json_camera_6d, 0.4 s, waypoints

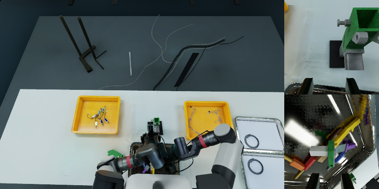R 100 447 1154, -53 53 66, -53 41 -75, 27. L 53 263 1138, -3 -22 97, 100 -5 2, 44. Camera 1309, -2 -45 -89
{"right": {"position": [0.100, 0.447, 1.154], "rotation": [0.665, 0.744, -0.065, -0.526, 0.406, -0.747], "gripper": 0.027}, "left": {"position": [0.053, 0.263, 1.138], "rotation": [-0.048, -0.974, -0.222, 0.998, -0.054, 0.021], "gripper": 0.044}}

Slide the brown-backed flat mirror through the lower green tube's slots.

{"right": {"position": [0.071, 0.472, 1.185], "rotation": [0.666, 0.743, -0.061, -0.523, 0.408, -0.749], "gripper": 0.026}, "left": {"position": [0.053, 0.263, 1.138], "rotation": [-0.049, -0.974, -0.221, 0.998, -0.055, 0.020], "gripper": 0.044}}
